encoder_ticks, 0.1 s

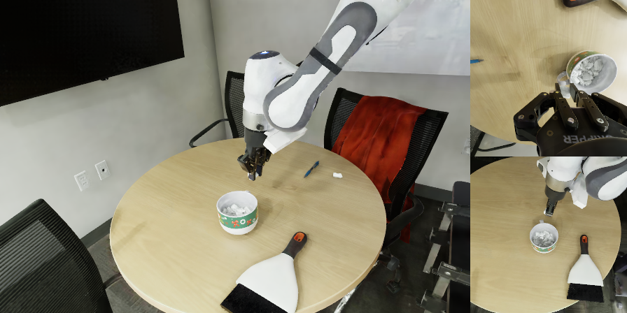R joints -5 38 6 -106 -12 152 19, 678 16 149, 15 -3 -99, 17 99 0, 25. Camera 311 581 587, 53 -69 -48, -82 -57 -10
1994,2475,2120,842,1914,3774,2262,25

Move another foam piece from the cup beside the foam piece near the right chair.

1970,2428,2103,764,1926,3800,2275,0
